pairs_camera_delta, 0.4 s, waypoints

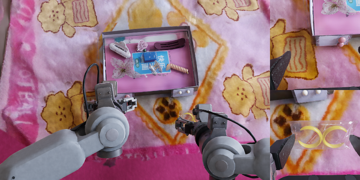R 183 90 1031, -4 -18 98, 100 1 4, 87. L -73 32 1005, -5 -15 99, 100 -8 3, 100. Camera 1055, 0 -34 -94

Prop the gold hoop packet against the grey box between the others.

R: position x=-52 y=-22 z=+12 rotation rx=+10.7 ry=-0.3 rz=-2.1 grip=-6 | L: position x=-7 y=+2 z=-3 rotation rx=+0.0 ry=+0.1 rz=+0.0 grip=+1
